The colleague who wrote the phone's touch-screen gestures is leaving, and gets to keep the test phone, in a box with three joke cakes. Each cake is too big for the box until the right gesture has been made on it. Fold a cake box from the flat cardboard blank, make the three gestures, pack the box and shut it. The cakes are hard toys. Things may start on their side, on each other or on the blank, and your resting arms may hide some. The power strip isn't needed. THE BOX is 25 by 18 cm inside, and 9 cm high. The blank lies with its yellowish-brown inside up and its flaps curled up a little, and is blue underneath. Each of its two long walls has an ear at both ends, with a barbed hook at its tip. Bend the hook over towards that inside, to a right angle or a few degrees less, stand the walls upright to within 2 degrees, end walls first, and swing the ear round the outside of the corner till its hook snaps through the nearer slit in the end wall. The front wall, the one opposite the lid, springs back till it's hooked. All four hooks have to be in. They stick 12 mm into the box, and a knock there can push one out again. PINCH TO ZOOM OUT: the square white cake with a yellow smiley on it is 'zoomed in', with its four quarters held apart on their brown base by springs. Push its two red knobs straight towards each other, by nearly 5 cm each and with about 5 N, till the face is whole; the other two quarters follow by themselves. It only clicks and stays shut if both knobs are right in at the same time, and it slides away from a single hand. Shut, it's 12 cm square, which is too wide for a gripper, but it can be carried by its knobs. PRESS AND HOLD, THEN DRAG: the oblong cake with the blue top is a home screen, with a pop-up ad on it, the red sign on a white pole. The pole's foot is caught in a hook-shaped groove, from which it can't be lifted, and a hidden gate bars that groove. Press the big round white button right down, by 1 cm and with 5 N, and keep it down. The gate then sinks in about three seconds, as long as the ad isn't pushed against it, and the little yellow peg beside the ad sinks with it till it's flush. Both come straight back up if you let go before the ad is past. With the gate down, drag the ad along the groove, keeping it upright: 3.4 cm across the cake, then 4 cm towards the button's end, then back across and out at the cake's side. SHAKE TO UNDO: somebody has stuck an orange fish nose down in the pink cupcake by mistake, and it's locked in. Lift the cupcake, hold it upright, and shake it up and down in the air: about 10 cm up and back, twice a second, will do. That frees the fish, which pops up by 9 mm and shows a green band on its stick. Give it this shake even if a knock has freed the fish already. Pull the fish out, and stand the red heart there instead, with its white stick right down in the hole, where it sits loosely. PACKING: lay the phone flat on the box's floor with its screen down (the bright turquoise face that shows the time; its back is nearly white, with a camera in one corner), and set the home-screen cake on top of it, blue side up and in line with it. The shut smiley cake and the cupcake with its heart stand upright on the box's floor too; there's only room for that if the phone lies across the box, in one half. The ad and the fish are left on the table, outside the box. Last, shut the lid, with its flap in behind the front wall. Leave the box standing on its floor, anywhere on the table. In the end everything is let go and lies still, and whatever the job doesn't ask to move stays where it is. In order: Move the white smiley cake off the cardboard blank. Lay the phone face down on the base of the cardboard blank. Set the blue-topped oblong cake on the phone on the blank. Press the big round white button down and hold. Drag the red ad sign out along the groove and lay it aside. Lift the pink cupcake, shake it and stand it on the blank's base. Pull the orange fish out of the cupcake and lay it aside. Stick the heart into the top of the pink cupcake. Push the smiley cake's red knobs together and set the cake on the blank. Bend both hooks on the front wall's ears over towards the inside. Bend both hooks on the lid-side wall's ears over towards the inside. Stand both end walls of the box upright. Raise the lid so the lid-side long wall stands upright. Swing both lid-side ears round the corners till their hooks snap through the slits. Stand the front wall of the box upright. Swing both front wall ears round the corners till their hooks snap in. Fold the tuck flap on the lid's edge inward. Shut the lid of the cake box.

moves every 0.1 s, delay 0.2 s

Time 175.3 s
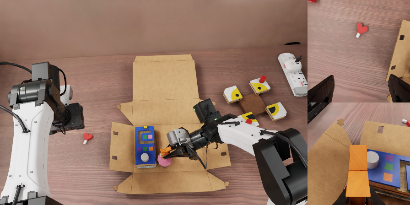C562 R500706309414545475472501596011 L431676322497599514598500519060

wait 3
R500496499501500500490
R500491500502500501490
R500485500504500501490
R500483501504500502490
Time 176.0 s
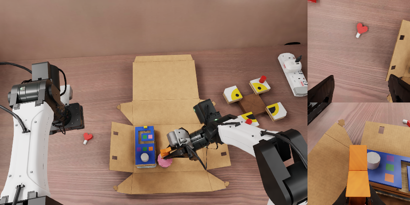C562 R500705308414545475472501596011 L431676322497599514598500519060

R500481501504500502490
R500481501503500501490
R515480502502503494490
R529479505501506487490
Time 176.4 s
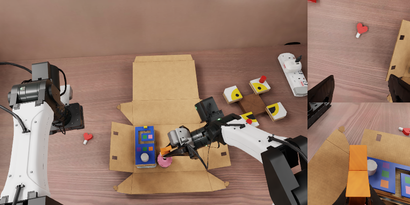C562 R500699308413544477472497596011 L431676322497599514598500519060

R551483513504510477490
R570490522508512469490
R582499522509513462490
R587505522509512459490
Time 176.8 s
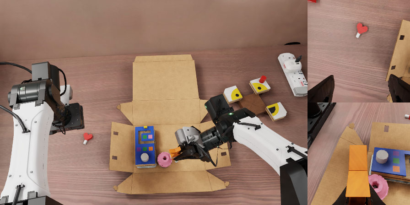C562 R511693304420556477480512597011 L431676322497599514598500519060

R591509519507513456490
R595511518504514455490
R598516514501515453490
R600520512498516453490
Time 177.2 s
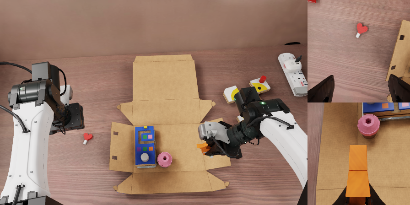C562 R533693307440579488498514599011 L431676322497599514598500519060

R601528506494516453490
R602533503491517453490
R599537498489516454490
R595537492487516456490
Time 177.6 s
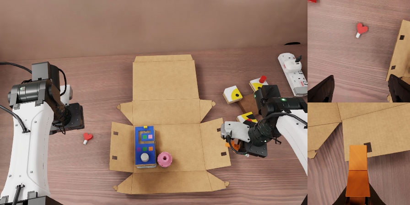C562 R564699310482598493523511597011 L431676322497599514598500519060

R578532489488513462490
R562527491491510468490
R543527492493506478490
R532528493494503486490
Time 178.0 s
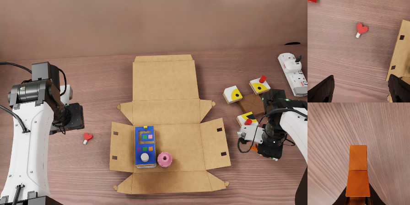C562 R587710310518597486541506591011 L431676322497599514598500519060

R522530493494501492490
R515531493495500494490
R511528493495500495490
R510524493495500496490
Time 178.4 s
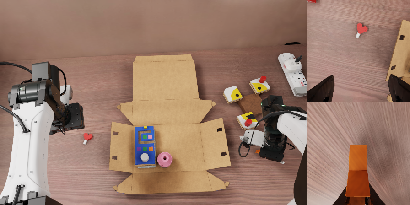C562 R594718309529594484545502589011 L431676322497599514598500519060

R508512499497499497490
R507503503499499497490
R507500504499499497490
R507500503499499497490
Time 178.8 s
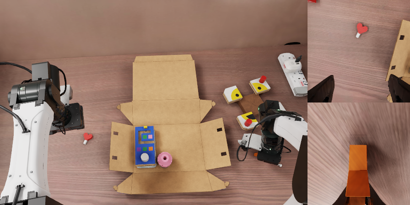C562 R595724309529594483545502589011 L431676322497599514598500519060

R508501503499499497490
R508501504499499497490
R508500503499499497490
R508500503499499497490
R508501504499499497490
R508501504500499497490
R508500504500499497490
R508500503499499497490
R508500503499499497490
R508500503499499497490
R508500503499499497490
R508501503499499497490
R507503503499499497490
R507502503499499497540
R507502503499499497540
R507502502499499497536
R507502502499499497511
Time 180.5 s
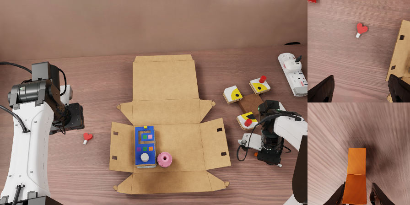C562 R595724309530594483545502589036 L431676322497599514598500519060

R507502502499499498505
R507502501
R506502501498499498500
R506502501498499498500
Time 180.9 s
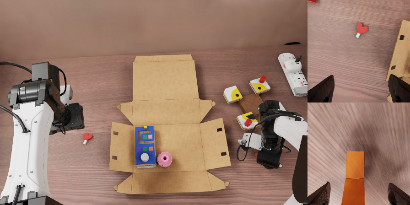C562 R595724309530594484545501589059 L431676322497599514598500519060

R506502501498499498500
R506502502499499498500
R506502502
R506502501498499498500
R506502501498499498500
R506502502498499498500
R506502502499499498500
R506502502499499498500
R506502502498499498500
R506502501498499498500
R506502502498499498500
R506502502
R506502503
R502489508501499497500 L501509506496505501500
R498476514503499497500 L501518512492509501500
R494461517503499497500 L503539520484518503500
R490449520505500497500 L505553524477525504500
R492452527509510499500 L505562527473530504500
R496460533511521502500 L505564529473533504500
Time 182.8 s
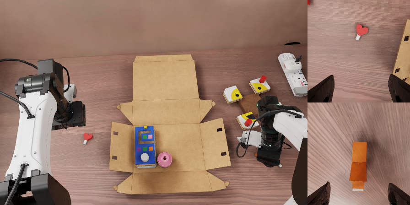C562 R593719309530594482544504590059 L430682326498600507599501514060

R499467538514532505500 L503555527477530504505
R499473541514539508500 L502546524481528504505
R500475541514544509500 L501530518487522503500
R500474543515546510500 L500520513491517502500
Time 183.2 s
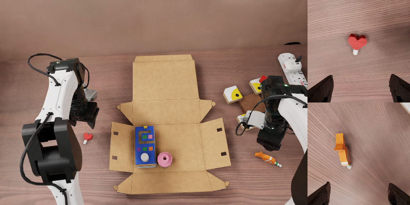C562 R591702318527595487555496583059 L432704334495597476599501485062

R498471544516546510500 L499507506496509502500
R497469545517545510500 L498499502499504501500
R496469544516545510500 L500497500
R496470543516544510500 L500497500
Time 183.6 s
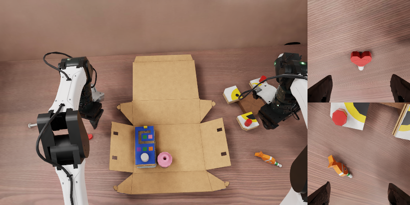C562 R590690332512599496588491547059 L432713339489593465595499469064

R498475538514540509500 L501497500
R499479533511536508500 L501497500
R500486524507528507500 L501497500
R501493518505521505500 L501497500
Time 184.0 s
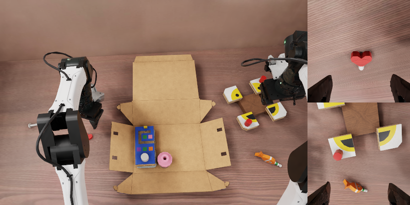C562 R588679344505599511600494508059 L432713339489593465595499469064

R501499511502513503500 L501497500
R502503507500507502500 L500498501
R503505506500504501500
R503505505
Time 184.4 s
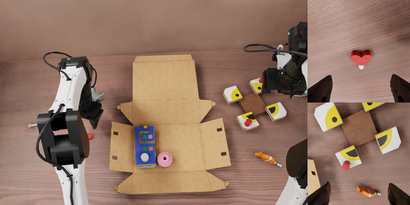C562 R588674348503599516599499488059 L431713339489593465595499468064

R503505505
R503505505
R504505505
R504505505
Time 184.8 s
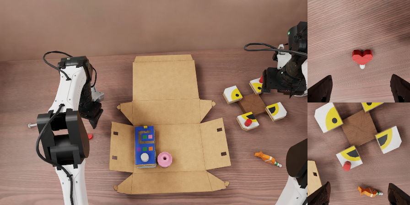C562 R588674348503599516599499486059 L431712339488593465595500468064

R504505505
R503505505
R503505505
R503504505
R503504505
R503504505
R503503505
R502503505
R503503505
R503503505
R502503505
R503503505
R503503505
R503503505
R503503505 L499506495501497500500
R502503505 L497511490501494500500
R502503503 L496516486500494500500
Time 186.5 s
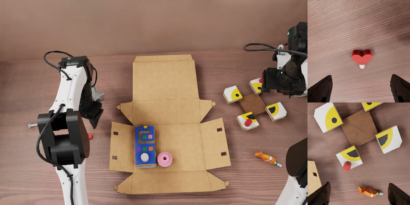C562 R588675348503599516599500486059 L431713339488593465594500467064

R502501502 L495512487502495500500
R502500502 L495508491504496500500
R502500502 L494506491504496500500
R502500502 L493504492504496500500
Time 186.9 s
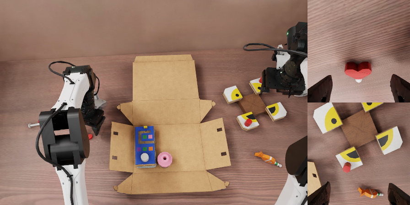C562 R588676349503599515599500486059 L432722335488592462595499468065

R502500502 L492503493503496500500
R502500502 L494498496503497500500
R502500502 L496499497502498500500
R502500502 L496499497
